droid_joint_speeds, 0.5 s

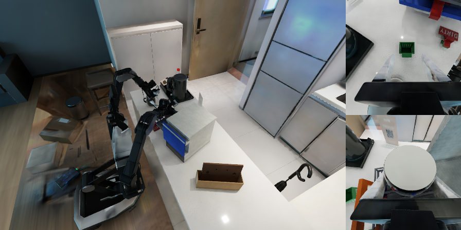R joints 46 136 -100 -7 -34 17, 484 29 157, 88 13 -46, 14 -99 0, 93. L joints 3 110 -55 4 -36 49, 382 271 96, 42 -55 -72, -80 -60 -1, 73. Camera 87 -825 1055, 27 66 -70, 93 -38 0

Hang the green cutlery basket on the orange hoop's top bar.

[0.06, -0.13, 0.21, -0.05, -0.05, 0.04, 0.00, -0.14, 0.22, 0.00, -0.30, 0.05, -0.11, 0.29]
